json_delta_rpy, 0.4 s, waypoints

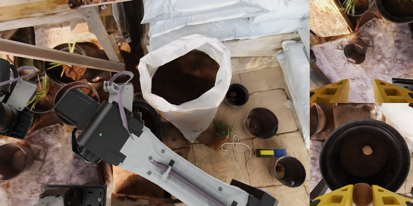R 232 57 356, 22 0 -98, 7 -100 2, 18. L 230 334 390, 7 40 -92, -25 -88 -40, 25. Camera 166 -21 881, 22 1 -97, 1 -100 -1

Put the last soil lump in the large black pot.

{"right": {"position": {"x": -15.6, "y": -5.9, "z": -74.4}, "rotation": {"roll": -2.7, "pitch": 0.9, "yaw": 1.1}, "grip": 0.12}, "left": {"position": {"x": -0.1, "y": -0.1, "z": 0.1}, "rotation": {"roll": 0.1, "pitch": 0.0, "yaw": 0.0}, "grip": 0.28}}
